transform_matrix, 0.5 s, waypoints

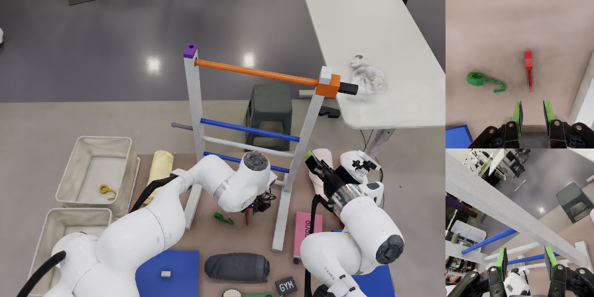R 509 -280 394, 89 21 -40, -11 -76 -65, 55. L 472 -104 102, -1 0 -100, -2 -100 0, 32. Camera 3 -10 1233, 55 0 -84, -1 -100 0
right matrix: 0.435 -0.106 0.894 0.509 -0.619 -0.756 0.212 -0.280 0.653 -0.646 -0.395 0.394; gripper: 0.055
left matrix: 1.000 -0.015 -0.005 0.472 -0.015 -1.000 -0.003 -0.104 -0.005 0.003 -1.000 0.102; gripper: 0.032

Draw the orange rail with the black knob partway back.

right matrix: 0.152 -0.107 0.983 0.510 -0.940 -0.322 0.110 -0.306 0.305 -0.941 -0.149 0.526; gripper: 0.056
left matrix: 1.000 -0.016 -0.007 0.471 -0.016 -1.000 -0.003 -0.104 -0.007 0.003 -1.000 0.102
